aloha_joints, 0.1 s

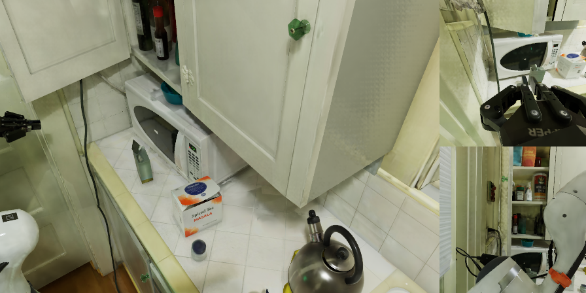R joints 58 7 9 -131 -72 90 -38, 401 303 259, 78 -58 -23, -60 -80 -4, 10. Camera -120 -636 944, 67 36 -65, 47 -88 0
[1.017, 0.125, 0.159, -2.288, -1.250, 1.576, -0.656, 0.12]

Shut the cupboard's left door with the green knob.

[1.077, 0.221, 0.186, -1.998, -1.167, 1.369, -0.832, 0.00]
